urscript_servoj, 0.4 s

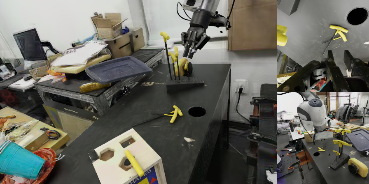R joints -11 -1 -19 -142 47 134 -128, 454 -148 217, 30 43 -85, -87 48 -6, 25. Camera 231 539 463, 54 -70 -47, -84 -50 -22
servoj([-0.1907, -0.0212, -0.3288, -2.4737, 0.8128, 2.3304, -2.2408])
rq_move(183)

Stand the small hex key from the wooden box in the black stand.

servoj([-0.0664, -0.2833, -0.1303, -2.6403, 0.5780, 2.3176, -2.1161])
rq_move(180)
